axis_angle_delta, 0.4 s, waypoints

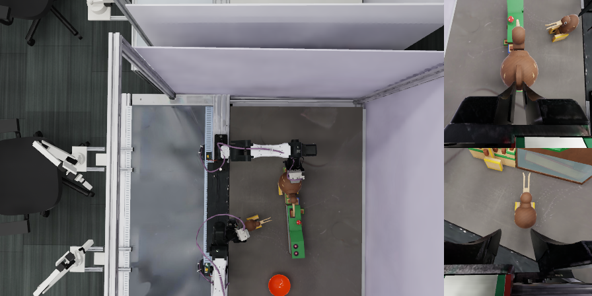R 112 -67 88, 76 35 -55, 39 -92 -4, 70. L 354 196 169, 7 -83 -55, -100 -9 0, 13. Camera 56 289 2009, -3 2 -100, 100 1 -3

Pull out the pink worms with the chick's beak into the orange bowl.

right position: 0.9 -1.7 -1.0; rotation: -0.08 -0.76 -0.64 4.7; gripper: 7.1
left gripper: 0.0
